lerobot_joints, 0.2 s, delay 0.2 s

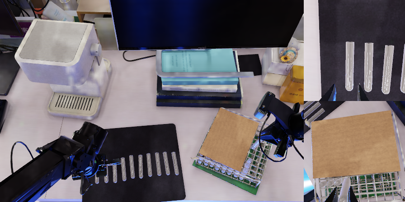R joints -8 95 85 -69 -33 -62, 347 -255 174, 20 51 -84, 85 -51 -11, 10. L joints -23 88 57 -44 -9 -31, 293 203 58, 24 4 -97, 15 -99 -1, 22. Camera 3 -1 866, 54 4 -84, 2 -100 -4
{"right_j1.pos": -8.4, "right_j2.pos": 94.9, "right_j3.pos": 85.4, "right_j4.pos": -69.4, "right_j5.pos": -33.0, "right_j6.pos": -62.3, "right_grip.pos": 12, "left_j1.pos": -22.8, "left_j2.pos": 88.3, "left_j3.pos": 57.2, "left_j4.pos": -44.3, "left_j5.pos": -9.3, "left_j6.pos": -30.5, "left_grip.pos": 25}

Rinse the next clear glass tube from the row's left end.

{"right_j1.pos": -5.4, "right_j2.pos": 95.1, "right_j3.pos": 85.4, "right_j4.pos": -69.6, "right_j5.pos": -25.7, "right_j6.pos": -67.1, "right_grip.pos": 5, "left_j1.pos": -22.8, "left_j2.pos": 88.9, "left_j3.pos": 56.6, "left_j4.pos": -43.1, "left_j5.pos": -9.3, "left_j6.pos": -28.4, "left_grip.pos": 24}
